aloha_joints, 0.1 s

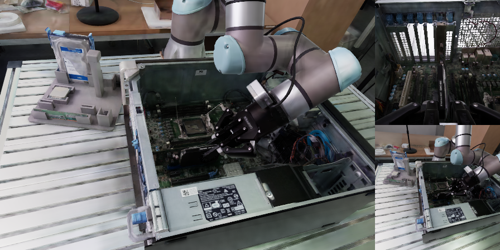R joints 87 -70 128 -150 -139 -89, 452 -89 85, -1 -76 -65, -100 5 -4, 16. Camera 737 -292 512, -62 30 -72, 30 94 13
[1.527, -1.229, 2.237, -2.622, -2.431, -1.561, 0.18]

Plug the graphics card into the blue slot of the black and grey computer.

[1.527, -1.224, 2.238, -2.628, -2.431, -1.561, 0.00]
